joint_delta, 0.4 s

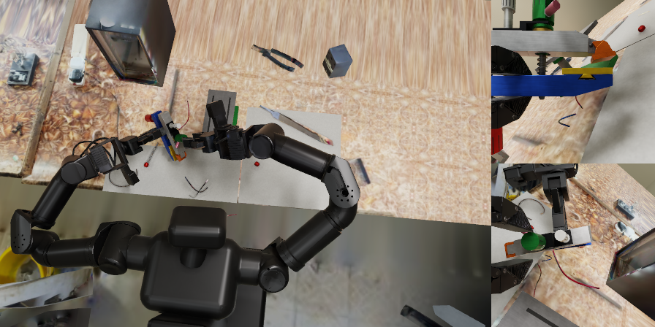R joints 57 -140 -77 -115 -158 29 -26, 396 97 211, 20 69 -69, 58 -65 -49, 39. L joints 22 69 30 -126 -50 -37 -17, 446 216 133, 67 -63 -39, 21 67 -72, 26. Camera -20 -146 1445, 28 3 -96, 13 -99 0

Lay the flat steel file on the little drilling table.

R489532500497518535517512 L510484522500509483498474
